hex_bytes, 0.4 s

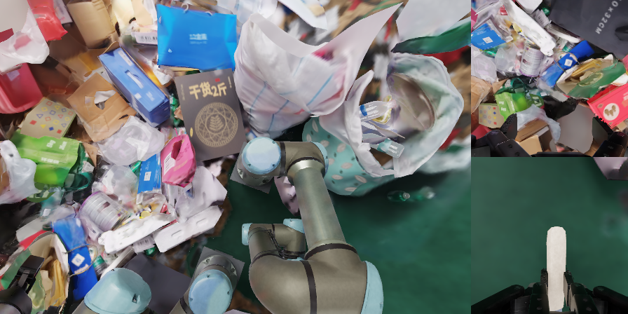R 235 1212 -160, 12 99 4, 96 -13 25, 20. L -446 592 -146, -44 89 13, -34 -3 -94, 87. Camera 1308, 0 98 22, 100 0 0

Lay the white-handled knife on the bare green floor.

7D77C2A177F97FA801FFF800800800800800800008
